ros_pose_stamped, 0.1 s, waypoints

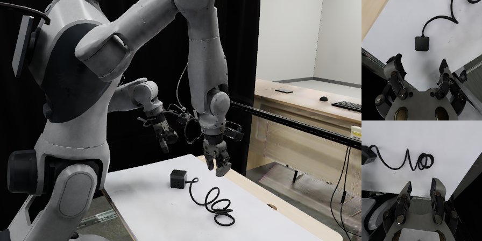R 321 -347 185, 17 4 -99, 18 -98 -1, 49. L 300 -49 168, 29 -26 -92, -67 -74 0, 90. Camera -244 -1102 646, 47 83 -29, 87 -49 0
right_pose: {position: {x: 0.3210, y: -0.3466, z: 0.1850}, orientation: {x: -0.992, y: -0.088, z: -0.086, w: 0.010}}
right_gripper: {position: 0.0493}
left_pose: {position: {x: 0.3002, y: -0.0487, z: 0.1683}, orientation: {x: 0.915, y: -0.351, z: 0.184, w: 0.071}}
left_gripper: {position: 0.0895}

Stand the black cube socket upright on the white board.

finished: true
